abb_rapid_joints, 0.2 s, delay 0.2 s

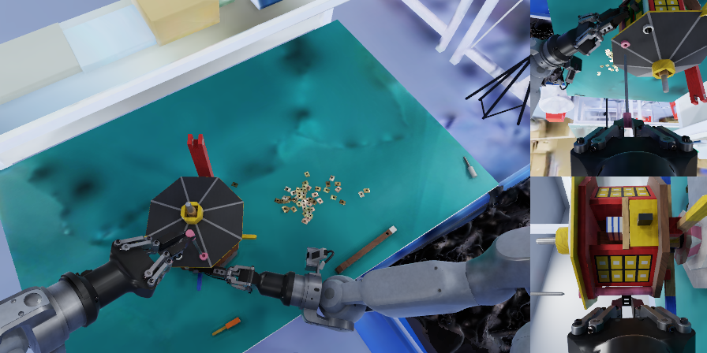R joints 0 52 -93 99 146 9 -45, 356 119 125, 32 95 1, 2 0 -100, 13. L joints -27 11 64 -141 100 -24 -13, 363 112 327, 54 -68 -50, 79 62 0, 11. Camera 167 11 906, 45 -5 -89, -12 -99 0
T_ROB_R: MoveAbsJ [-0.3,51.8,-92.5,99.3,145.8,9.3,-45.4], vmax, fine, tool0;
T_ROB_R: g_MoveTo 12.8;
T_ROB_L: MoveAbsJ [-27.2,10.9,63.7,-141.4,100.4,-24.4,-12.7], vmax, fine, tool0;
T_ROB_L: g_MoveTo 11.5;

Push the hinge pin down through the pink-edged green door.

T_ROB_R: g_MoveTo 0.0;
T_ROB_L: MoveAbsJ [-26.0,10.4,65.2,-140.9,102.1,-22.8,-12.2], vmax, fine, tool0;
T_ROB_L: g_MoveTo 0.0;
